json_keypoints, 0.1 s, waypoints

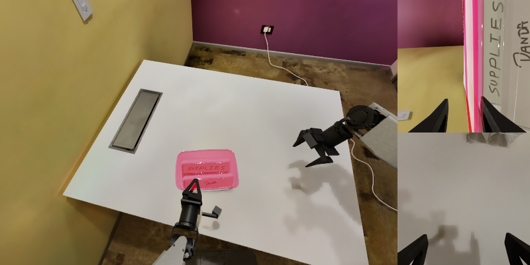R 461 -301 201, -14 48 -87, 96 29 0, 79. L 382 78 119, 97 -18 -16, -16 3 -99, 34. Base. Head 0 58. Camera 161 58 838, 53 1 -85, 0 -100 -1
{"right": {"points": [478.3, -358.6, 305.4, 414.0, -315.2, 201.3, 509.0, -287.0, 201.6]}, "left": {"points": [265.3, 99.7, 138.4, 377.5, 78.4, 92.9, 385.9, 77.1, 145.8]}, "base": [0.0, 0.0, 0.000], "head": [0.000, 1.016]}

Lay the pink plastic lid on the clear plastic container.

{"right": {"points": [477.4, -358.3, 304.6, 413.0, -315.6, 200.3, 508.4, -287.2, 200.4]}, "left": {"points": [272.1, 97.7, 165.3, 370.1, 79.7, 93.1, 391.0, 75.7, 142.7]}, "base": [0.8, 0.1, 0.001]}
